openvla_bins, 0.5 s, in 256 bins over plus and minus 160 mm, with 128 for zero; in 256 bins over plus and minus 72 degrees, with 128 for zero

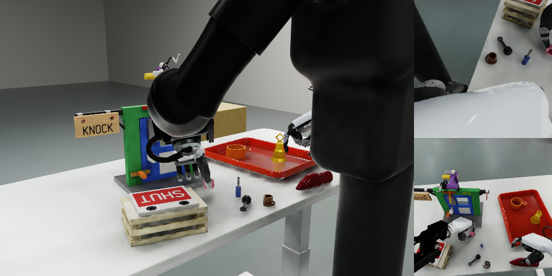R 237 38 980, -44 78 -44, -82 -15 55, 55, tips -28 97 193, -35 176 214, -42 112 160, -63 117 152, -84 123 145. L 3 121 989, 49 82 31, -18 -25 95, 23, tips 22 120 188, 24 180 198, 32 129 148, 54 134 141, 75 138 136. Camera 391, 0 -97 -25

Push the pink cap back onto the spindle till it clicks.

128 128 128 128 128 128 163 128 128 128 128 128 128 128 128 128 128 128 128 128 128 128 102 79 69 117 135 125 0 128 128 128 128 128 128 128 128 128 128 128 128 128 128 128
